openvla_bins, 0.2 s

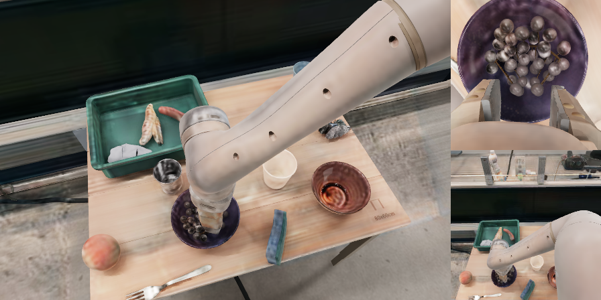R -17 151 697, -1 56 83, 24 -80 54, 63. Camera 736, 0 -56 -83

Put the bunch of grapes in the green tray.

128 130 132 128 128 128 100
